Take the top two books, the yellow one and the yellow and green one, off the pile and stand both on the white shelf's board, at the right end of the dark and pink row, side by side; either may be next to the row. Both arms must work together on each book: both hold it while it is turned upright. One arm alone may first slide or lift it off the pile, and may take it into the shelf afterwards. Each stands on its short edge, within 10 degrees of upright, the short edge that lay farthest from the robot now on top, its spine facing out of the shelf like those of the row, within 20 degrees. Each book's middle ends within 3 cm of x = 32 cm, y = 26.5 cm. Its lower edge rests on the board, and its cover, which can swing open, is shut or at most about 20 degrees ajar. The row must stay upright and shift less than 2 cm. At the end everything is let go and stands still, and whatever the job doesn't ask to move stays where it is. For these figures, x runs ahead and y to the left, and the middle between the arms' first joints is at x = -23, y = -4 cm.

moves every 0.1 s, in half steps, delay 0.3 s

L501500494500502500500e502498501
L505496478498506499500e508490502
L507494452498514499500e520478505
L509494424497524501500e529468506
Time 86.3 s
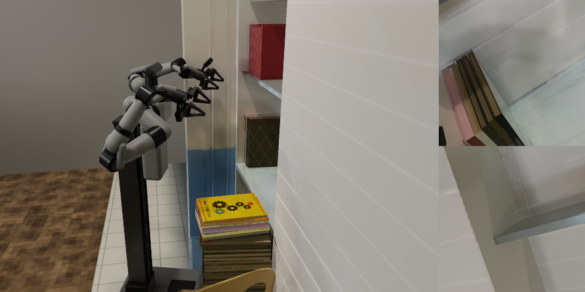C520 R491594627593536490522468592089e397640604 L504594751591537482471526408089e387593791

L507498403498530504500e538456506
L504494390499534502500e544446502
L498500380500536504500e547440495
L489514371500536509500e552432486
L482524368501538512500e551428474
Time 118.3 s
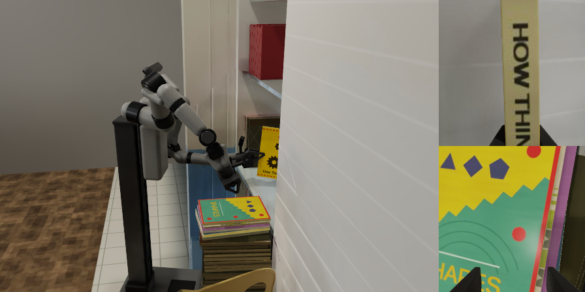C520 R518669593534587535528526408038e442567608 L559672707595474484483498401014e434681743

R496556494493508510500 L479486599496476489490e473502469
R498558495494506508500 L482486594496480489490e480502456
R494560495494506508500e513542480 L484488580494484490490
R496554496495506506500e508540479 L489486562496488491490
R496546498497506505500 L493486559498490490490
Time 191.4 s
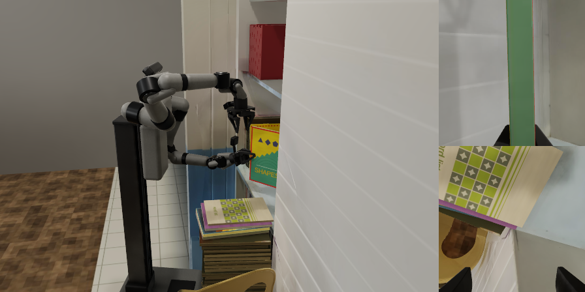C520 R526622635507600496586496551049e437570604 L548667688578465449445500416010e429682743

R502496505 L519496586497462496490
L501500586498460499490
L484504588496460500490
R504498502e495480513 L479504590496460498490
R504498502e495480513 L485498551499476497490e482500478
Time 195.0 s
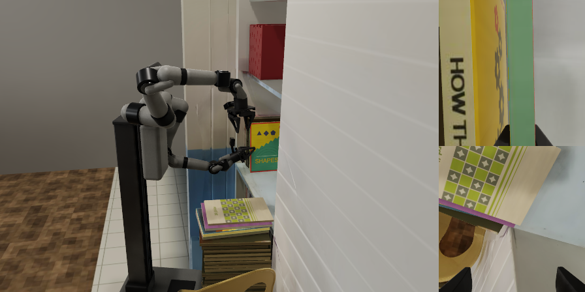C520 R527622634508600496586495551049e436563609 L551681751590460518516491402010e427683734

L504526497
L504524497499502506490
L501526498499502506490
L502524496501502507490
L502526496501502507490
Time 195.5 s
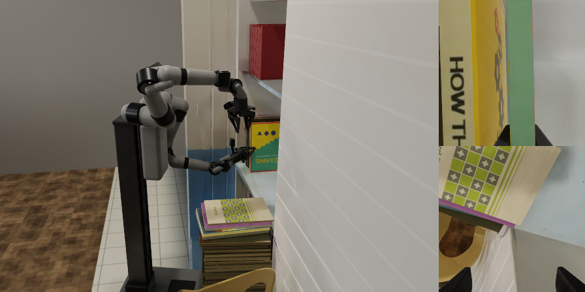C520 R527622634508600496586495551049e436563609 L551681751589458518515491402011e429683734

L502524496501502507490
L502524496501502507490
L502524496501502507490
L502524496501500507490
L502526496501500507490
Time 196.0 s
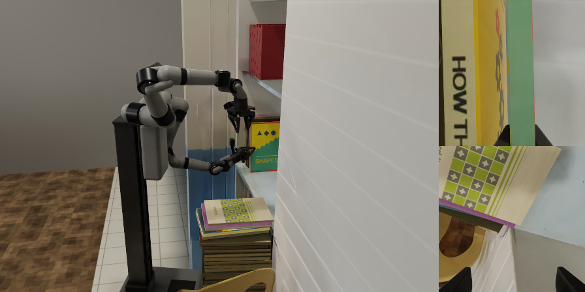C520 R527622634508600496586495551049e436563609 L551681751589458518515490402010e429683734

L502526496501502507490
L502526496501502507490
L502524496501502507490
L502524496500502509490
L502526496500502509490
L504524497501502507490
L504522497501502507490
L503524495501502507490
L502524496501502507490
L502524496503502508490
L502524496501502507490
L502524496501502507490
L503524495501502507490
L502524496501502507490
L502522496501502507490
L502518496500502509490
L502512496501502507514
L503506499502500505507
L503508499502500505505
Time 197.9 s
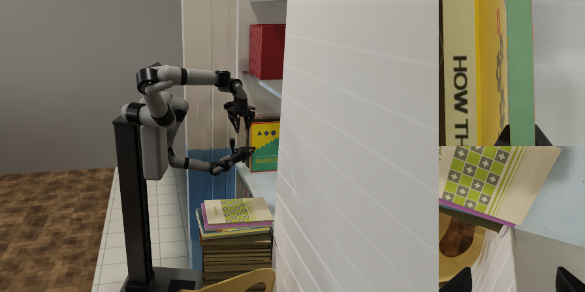C520 R527622634508600496586495551049e436563609 L552681751589458518515490402010e429683734

L501514498501502507500
L501518498501502507500
L502520496501502507500
L491522495501502507500
L479522494501500507500
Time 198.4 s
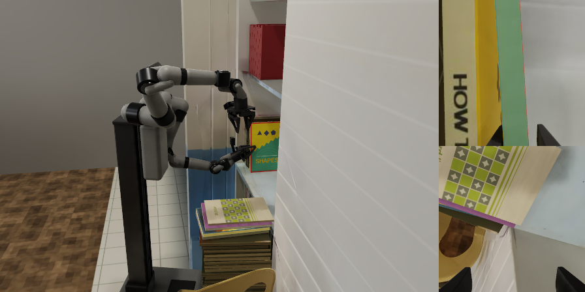C520 R527622634508600496586495551049e436563609 L552679751588457518516490402017e429683734

L469522491501502507500
L465524489501502507500
L456524489503502508500
L449522485501502507500
L451522486501502507500
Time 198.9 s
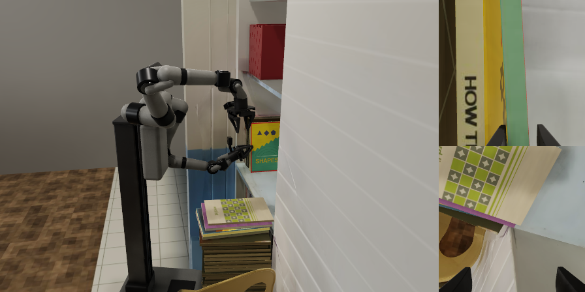C520 R527622634508600496586495551049e436563609 L547679751588457519516490402017e424683733

L456522489501500507500
L475520492503500508500
L492518494504502506500
L500518496502502505500
L501516494502502505500
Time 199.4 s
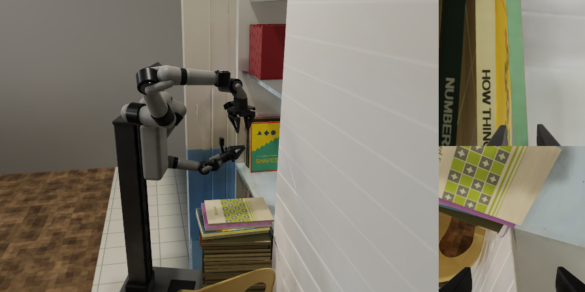C520 R527622634508600496586495551049e436563609 L536680749589458519516489402017e414682732

L500516496502502505500
L500518496501502507500
L502518496501502507500
L503516495
L503518495502502505500
L503518495502502505500
L500520496501500507500
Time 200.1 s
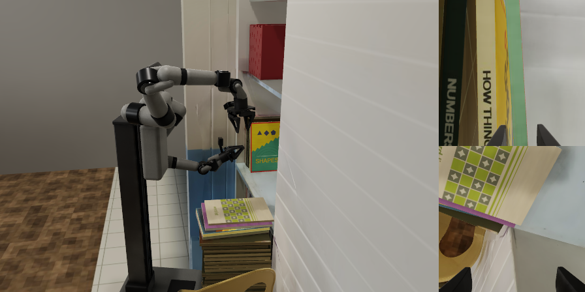C520 R527622634508600496586495551049e436563609 L536679749589458519516490402017e413682733

L500520496501500507500
L503520495501502507500
L503520495501502507500
L503518495502502505500
L503518495502502505500
L502520496501502507500
L500520496501500507500
L500520496501500507500
L503520495501502507500
L503518495502502505500
L503518495502502505500
L502520496501502507500
L500520496501502507500
L500520496501500507500
L505522478504508511489
L508522462506514514489
L516524429512528522500
L519530404514538530505
L527534390518542531505e492498529
L531540390519542532505
L538544389519544532505
